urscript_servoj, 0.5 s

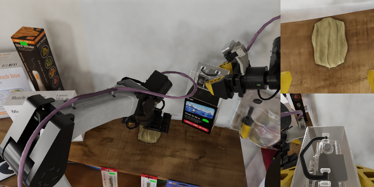R joints -6 99 98 -62 -61 -61, 388 -101 284, 30 85 -43, 95 -33 1, 56. L joints -28 89 65 -43 -10 -24, 328 73 105, 42 -1 -91, -3 -100 0, 94. Camera -121 -7 705, 68 16 -71, 23 -97 0
servoj([-0.0992, 1.7347, 1.7097, -1.0881, -1.0680, -1.0607]) # right
rq_move(104) # right
servoj([-0.4846, 1.5555, 1.1261, -0.7486, -0.1816, -0.4160]) # left
rq_move(0) # left

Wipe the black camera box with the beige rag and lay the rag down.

servoj([-0.0991, 1.7379, 1.6989, -1.0820, -1.1133, -1.0595]) # right
rq_move(214) # right
servoj([-0.4850, 1.5563, 1.1267, -0.7482, -0.1866, -0.4175]) # left
